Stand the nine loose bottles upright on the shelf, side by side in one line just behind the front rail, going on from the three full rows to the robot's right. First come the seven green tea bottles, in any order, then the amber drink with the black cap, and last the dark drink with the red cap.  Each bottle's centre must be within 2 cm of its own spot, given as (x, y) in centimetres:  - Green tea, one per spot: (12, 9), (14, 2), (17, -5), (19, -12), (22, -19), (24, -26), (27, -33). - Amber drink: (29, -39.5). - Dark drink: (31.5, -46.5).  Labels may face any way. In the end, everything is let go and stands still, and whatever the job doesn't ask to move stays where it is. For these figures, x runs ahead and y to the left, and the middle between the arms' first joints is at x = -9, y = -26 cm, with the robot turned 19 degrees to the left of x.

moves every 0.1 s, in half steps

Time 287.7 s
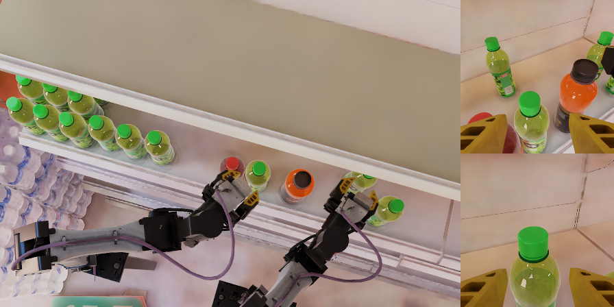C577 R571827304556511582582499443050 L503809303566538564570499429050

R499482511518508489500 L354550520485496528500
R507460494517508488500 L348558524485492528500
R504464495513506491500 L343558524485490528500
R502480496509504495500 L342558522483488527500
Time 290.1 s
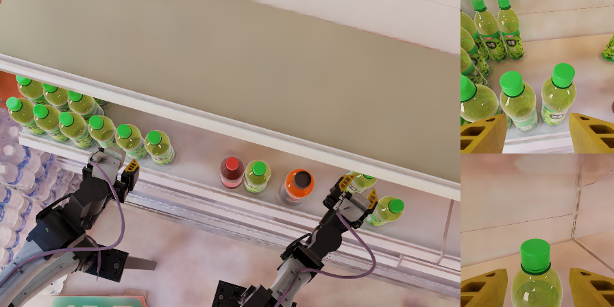C577 R572824305560502580580500440050 L434812319531552579593500463050

hold
R515498520
R527494541501500498500
R536500554
R540500556501500498500
R531492534
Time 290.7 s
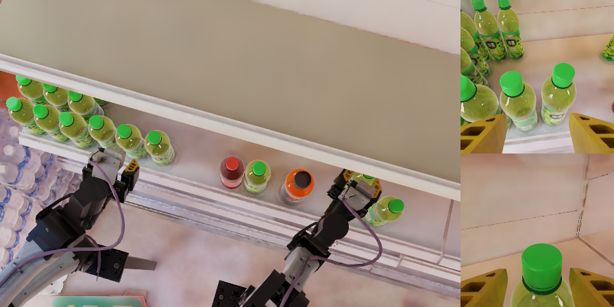C577 R576827312559505581581500441050 L434812319531552579593500463050

R520484518504502495500
R512480508506502496500
R512484508504502495500
R512484508504502495500
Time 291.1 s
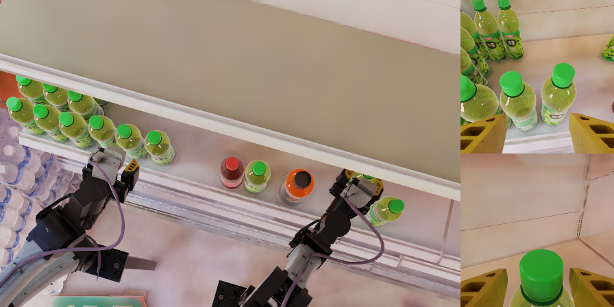C577 R576826313559504581581500441050 L434812319531552579593500463050

R510484507504502495500
R508488506
R505494503
R504500502500500500460
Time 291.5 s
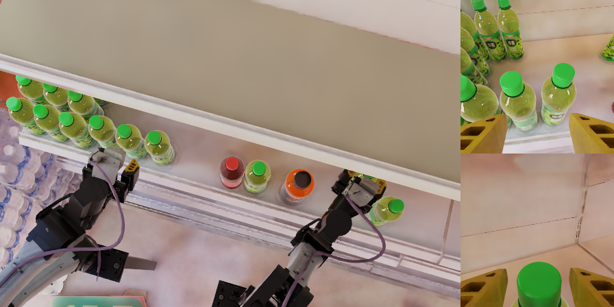C577 R577825313560502580580500440040 L434812319531552579593500463050

R502502501500500500460
R500502500500500500470
R500502500500500500471
R500502500500500500471
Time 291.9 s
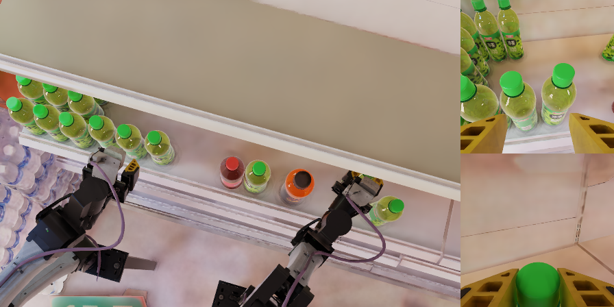C577 R578825314560502580580500440030 L434812319531552579593500463050

R500502500499500502471
R500488500
R500474500
R500474500
R497476497
R497476497
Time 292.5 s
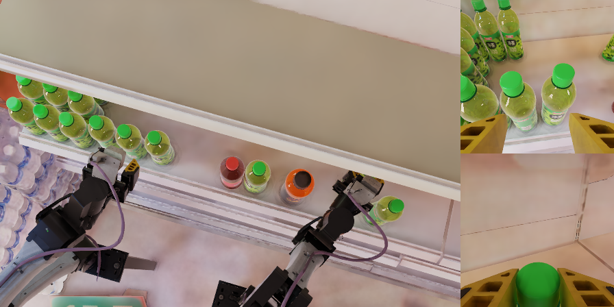C577 R578824314560505580580500440030 L434812319531552579593500463050

R497474497
R497474497
R497474497
R497476497504500495490
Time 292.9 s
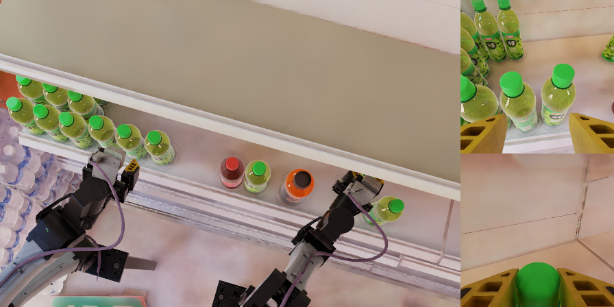C577 R578824314560506580580500440030 L434812319531552579593500463050

R498476499507500494490
R500476500507500494490
R500476500507500494490
R500476500507500494490
R500478500507500494490
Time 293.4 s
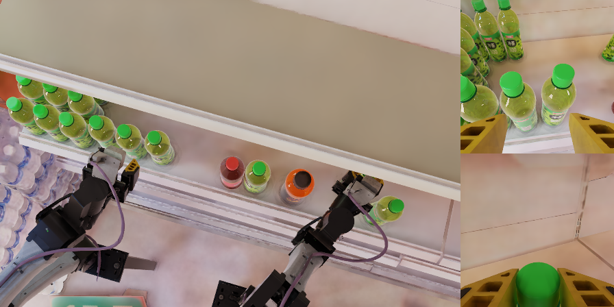C577 R578824313560506580580500440030 L434812319531552579593500463050

R500478500507500494490
R500478500507500494490
R500478500507500494490
R500478500507500494490
R500478500507500494490
R500480500507500494490
R500480500505500494490
R500484500504500495490
R500490500
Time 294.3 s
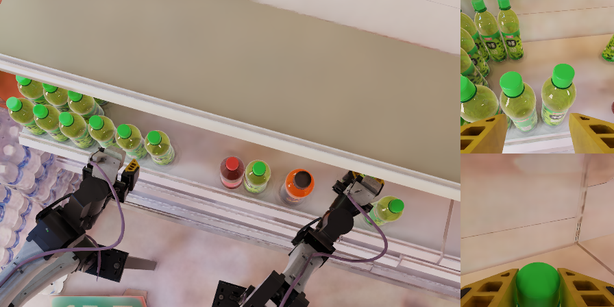C577 R578822313560503580580500440030 L434812319531552579593500463050

R502494501
hold
hold
hold
R487504485497502503490
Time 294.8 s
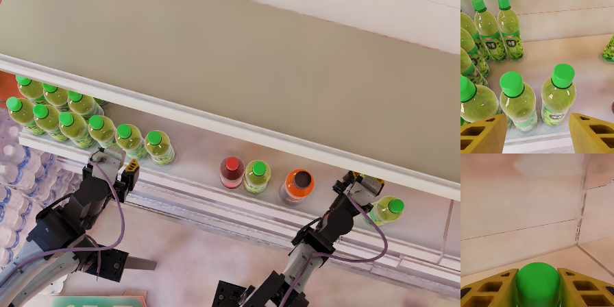C577 R577821313560502580580500440030 L434812319531552579593500463050

R474508470490506507490
R447506442490508508490
R425518423483508512490
R416540415479506517490
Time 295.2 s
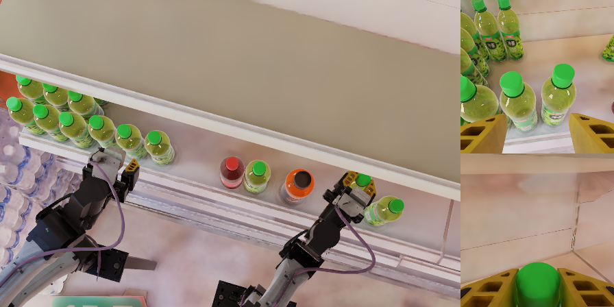C577 R568812305561497579579499439030 L434812319531552579593500463050

R416560415474506519490
R420578421470504521490
R420590425468502522490
R414588438468494521490
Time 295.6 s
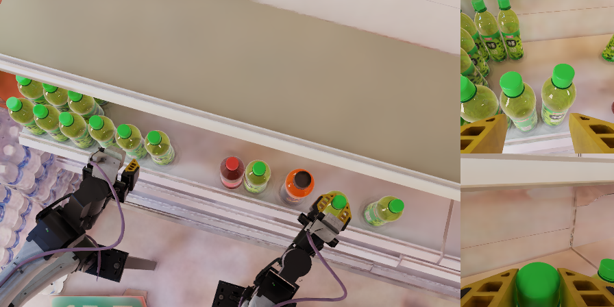C577 R553808291561494579579500439030 L434812319531552579593500463050

R410584447469486519490
R400572473471470515490
R392564494473460512490
R389556521476448509490
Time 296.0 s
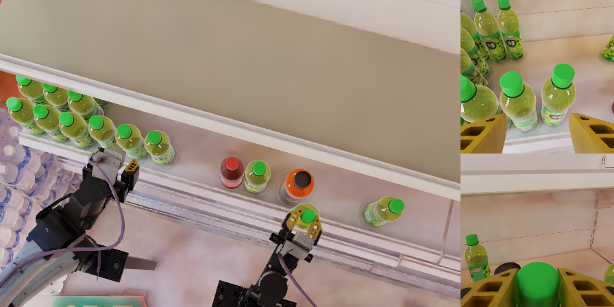C577 R534807285545493589589500455030 L434812319531552579593500463050

R387540534480444506490
R391522535486444502490
R387512536489442499490
R380504535494442499490
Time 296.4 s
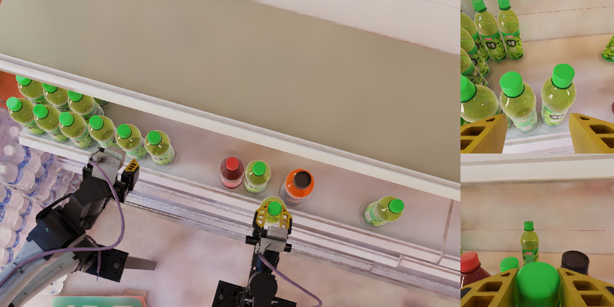C577 R516809289514496599599500486030 L434812319531552579593500463050

R376498535496440498490
R369490536500440500490
R371480535504444500490
R371472540508450502490
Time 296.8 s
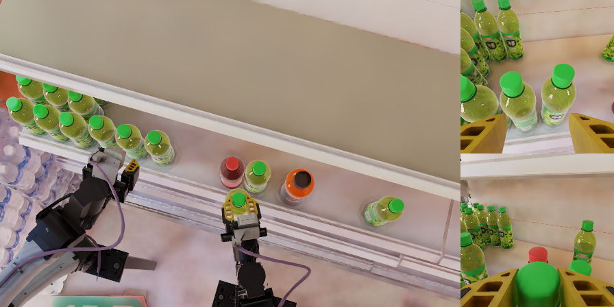C577 R495810294481499598598500519030 L434812319531552579593500463050

R375466546510456502490
R393462565512472503490
R408458581513484506490
R424462597513494506490
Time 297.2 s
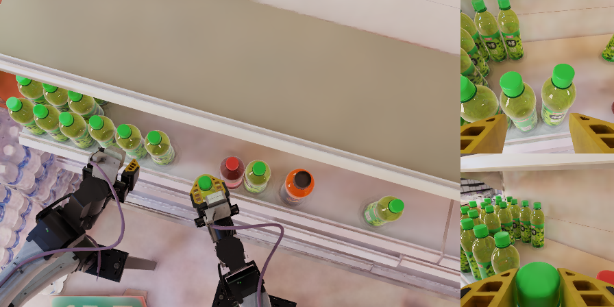C577 R479811303464502593593499536030 L434812319531552579593500463050

R436470609513502506490
R449480604513508506490
R454494595511508505490
R465506572505506503490
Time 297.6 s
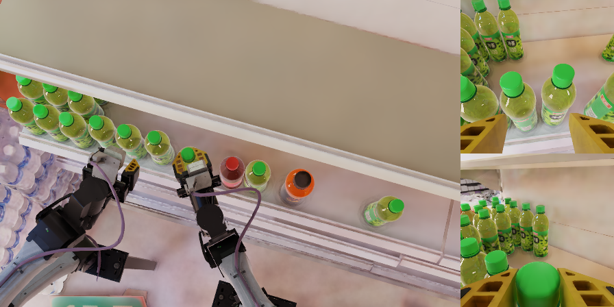C577 R468813321465503594594499535030 L434812319531552579593500463050

R472516555500504500490
R485510533
R489506519
R493504510
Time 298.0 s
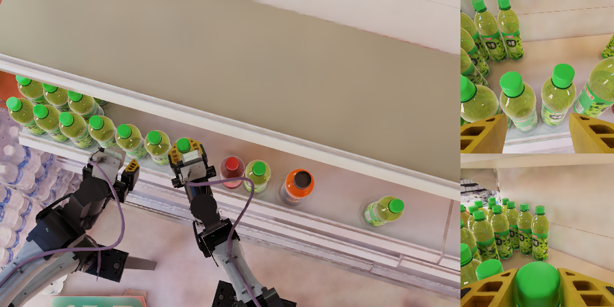C577 R466814326467502594594499533030 L434812319531552579593500463050

R494506508
R494508508
R494512508
R495518506502500501490
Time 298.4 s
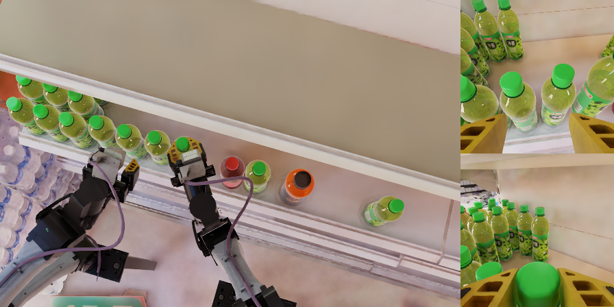C577 R465814326467502594594499533030 L434812319531552579593500463050

R498524504505500503490
R500534500
R503546495502500501490
R504554491
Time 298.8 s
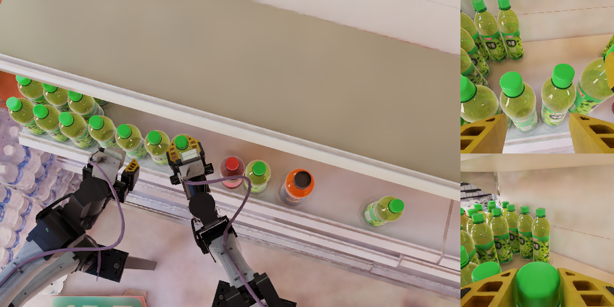C577 R465817328467498594594500533030 L434812319531552579593500463050

R506556492495500497490
R504550491493500497490
R505544489494500495490
R507536490495500497490
